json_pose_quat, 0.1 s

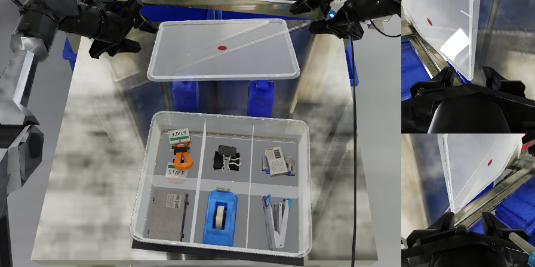R 594 -171 123, 45 59 -68, 15 70 70, 45. L 585 163 82, 38 -56 -73, -25 70 -67, 45. Camera 7 -14 705, 49 6 -87, 4 -100 -5
{"right": {"position": [0.594, -0.171, 0.123], "rotation": [0.185, 0.158, 0.902, 0.357], "gripper": 0.045}, "left": {"position": [0.585, 0.163, 0.082], "rotation": [0.138, -0.189, 0.912, -0.338], "gripper": 0.045}}

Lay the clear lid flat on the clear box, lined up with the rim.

{"right": {"position": [0.594, -0.171, 0.118], "rotation": [0.180, 0.161, 0.903, 0.356], "gripper": 0.046}, "left": {"position": [0.585, 0.162, 0.082], "rotation": [0.139, -0.189, 0.911, -0.338], "gripper": 0.046}}
